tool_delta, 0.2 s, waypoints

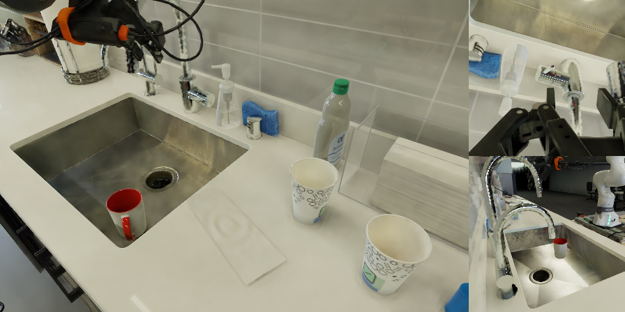R -196 241 663, 18 86 47, -94 0 35, 42. Camera 500, -2 62 78, 100 4 0

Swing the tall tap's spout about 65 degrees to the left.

R495537503500500513501
